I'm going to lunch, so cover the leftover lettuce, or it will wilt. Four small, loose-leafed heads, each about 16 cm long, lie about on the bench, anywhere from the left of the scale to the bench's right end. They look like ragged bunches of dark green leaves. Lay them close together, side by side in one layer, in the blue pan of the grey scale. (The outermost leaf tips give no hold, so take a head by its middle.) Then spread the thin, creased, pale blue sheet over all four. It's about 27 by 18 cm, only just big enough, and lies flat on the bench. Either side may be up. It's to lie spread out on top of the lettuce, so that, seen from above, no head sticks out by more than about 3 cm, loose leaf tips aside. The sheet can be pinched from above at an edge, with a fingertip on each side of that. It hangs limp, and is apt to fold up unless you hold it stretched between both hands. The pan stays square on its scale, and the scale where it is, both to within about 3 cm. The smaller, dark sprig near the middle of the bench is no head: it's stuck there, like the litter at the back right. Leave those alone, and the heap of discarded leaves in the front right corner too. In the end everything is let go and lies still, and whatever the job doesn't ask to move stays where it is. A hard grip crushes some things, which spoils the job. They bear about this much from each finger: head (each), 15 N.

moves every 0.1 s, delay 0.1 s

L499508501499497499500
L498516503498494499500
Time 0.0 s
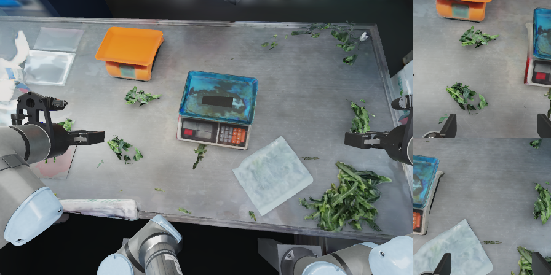C569 R595636303502588547600500497088 L414638310505589545600497495087

L495532506495488498500
L493546508493483497500
L491564511490477496500
L489578513488472495500
L488590515486467494500
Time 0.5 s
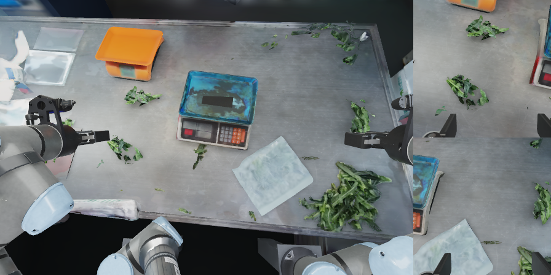C569 R595636303502588547600500497088 L413648312501591541599495509087

L487598516485464493500
L487602517484463493500
L487605517484462493500
L487606517483462493500
L487606517483462493500
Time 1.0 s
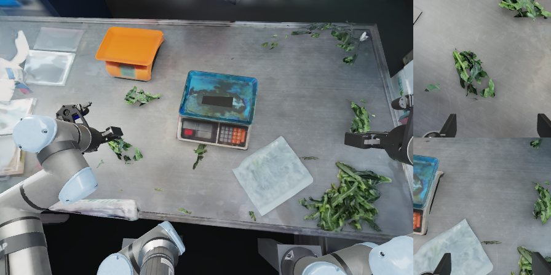C569 R595636303502588547600500497088 L408681317496597523587492548087

L487603516484463494500
L488599515484464494500
L490588513486468495500
L491577511488472495500
L493559509491478496500
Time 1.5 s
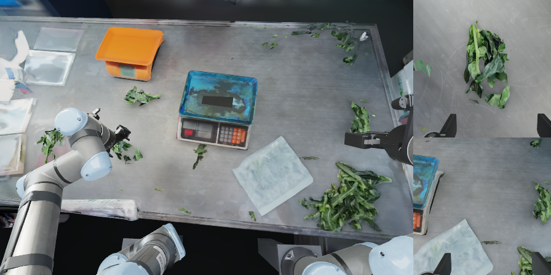C569 R595636303502588547600500497088 L404710322498600506563497578087

L495545507493484497500
L497528505496490498500
L498516504498494499500
L499508503499497500500
L499503502
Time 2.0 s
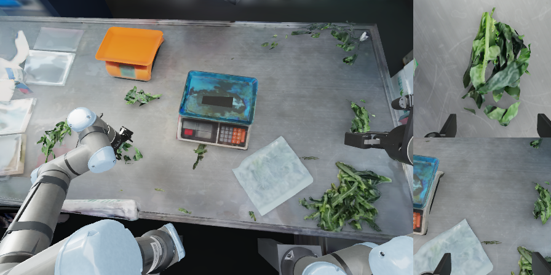C569 R595636303502588547600500497088 L403721323500600500552500586087

hold
hold
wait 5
L497506500
L493511500500501500500
L489520502
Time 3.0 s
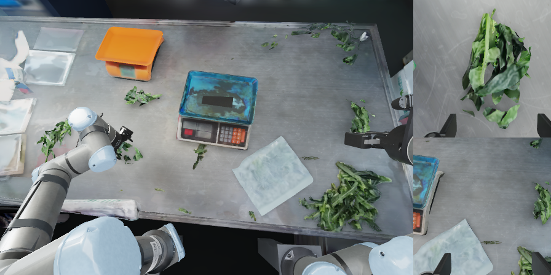C569 R595636303502588547600500497088 L402721324500600500551500586087

L485527502
L484532504
L484535505
L487531505500501500484
L490526504500501500484
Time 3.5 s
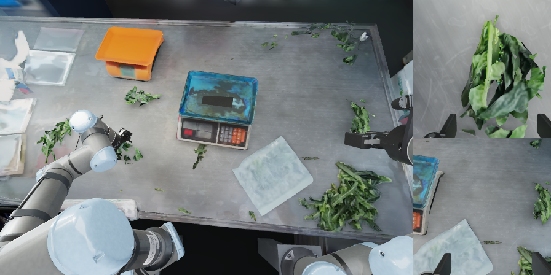C569 R595636303502588547600500497088 L398730325500600500552500585087

L493519502500501500466
L496513501500500500466
L498508500499500500476
L499505499499500500481
L500495499499500499493
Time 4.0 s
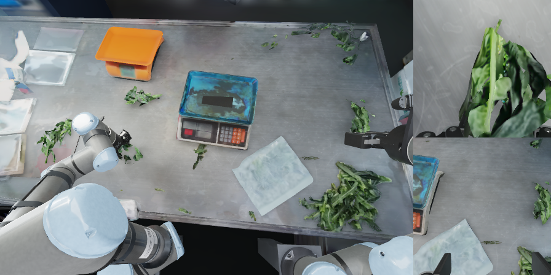C569 R595636303502588547600500497088 L396734326499600500553500585054

L500485499
L500467499
L500452500
L500435500
L500423499
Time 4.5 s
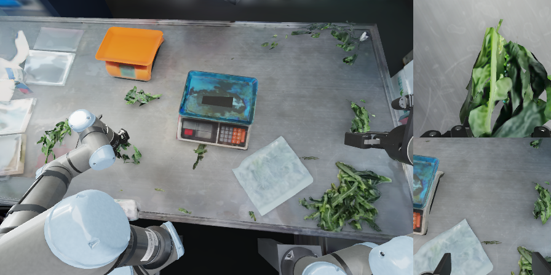C569 R595636303502588547600500497088 L396726326500600499553500585053

L500423499
L500426499
L500441499
L500454499
L500470499
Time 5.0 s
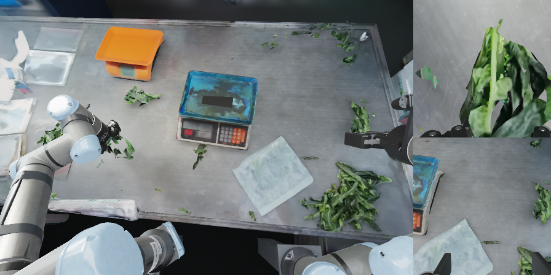C569 R595636303502588547600500497088 L396707326500600499553500585053

L500481499
L500489499
L500494500
L500497500
hold
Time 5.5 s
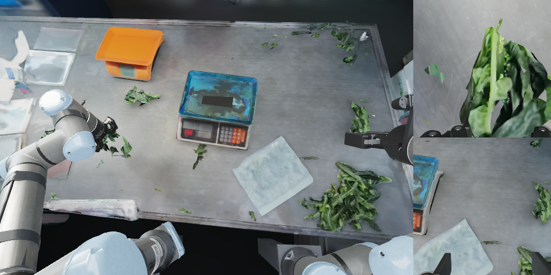C569 R595636303502588547600500497088 L396701326500600499553500585053

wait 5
L508499505500503501500
L515498510500506501500
L531496521500513501500
L544495530500518500500
L562493542500525500500
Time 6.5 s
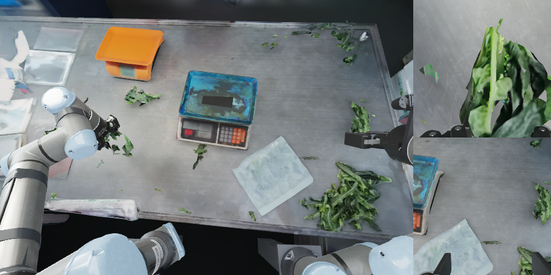C569 R595636303502588547600500497088 L399700328500600500557500582053

L575492551500530500500
L586490558500534500500
L592490562500537500500
L596489564500538500500
L598489565500539500500
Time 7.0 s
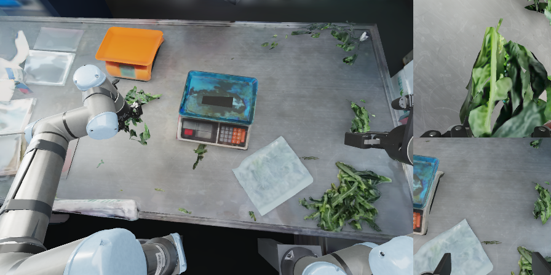C569 R595636303502588547600500497088 L421697344500600500579500561053

L598489565500539500500
L599489565500539500500
L599489565500539500500
L599489565500539500500
L597492563499539500500
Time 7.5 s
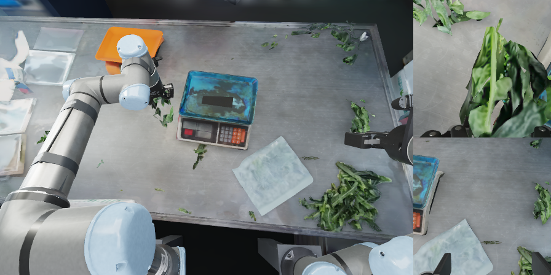C569 R595636303502588547600500497088 L449693365500600500597500525053

L594494561499539500500
L580510551499533500500
L566525542500526500500
L545541528500517500500
L529552517500510500500
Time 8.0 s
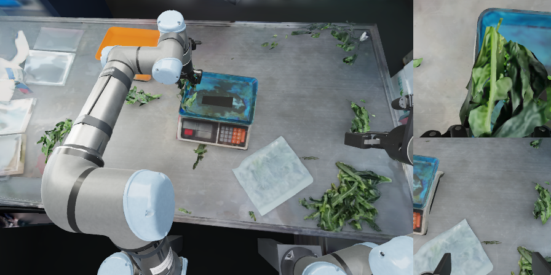C569 R595636303502588547600500497088 L476695384500600500599500486053

L517549510500506500500
L509543505
L505532501
L503522500
L502514499
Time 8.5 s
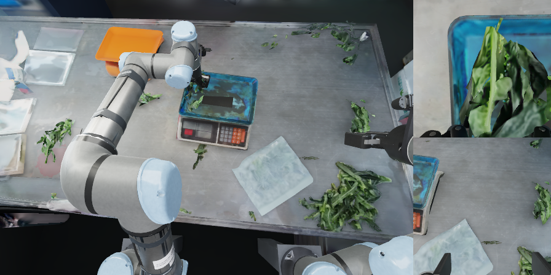C569 R595636303502588547600500497088 L479707387500600500598500482053

L502508499
L501505499
L501504499
L501503499
L501503499
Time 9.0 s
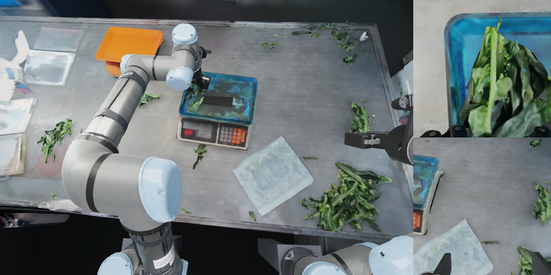C569 R595636303502588547600500497088 L479708387500600500598500481053

L501502499
hold
hold
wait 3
L500500500500500500509
L500501500500500500509
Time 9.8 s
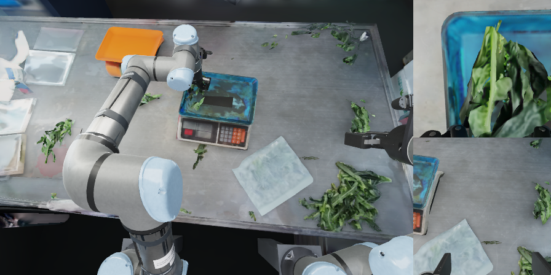C569 R595636303502588547600500497088 L480709386500600500598500481053

L500492500500500500509
L500484500500500500509
L498466500
L497448501
L488448502501489500525
